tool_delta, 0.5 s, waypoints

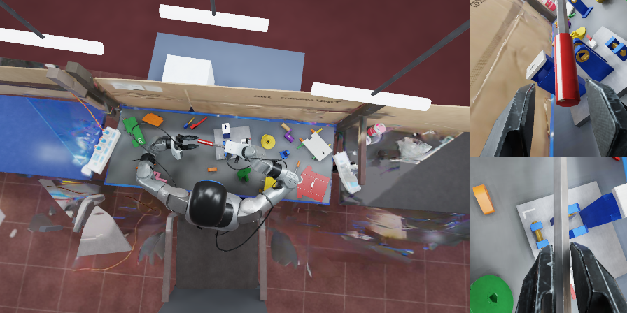R -6 1113 202, -51 82 25, 25 -13 96, 11. L -171 1132 240, 99 12 9, -4 77 -64, 34. Camera 1270, 0 99 15, 100 0 0

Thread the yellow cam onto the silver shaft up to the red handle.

R500508497496501502489 L494495496499497503501
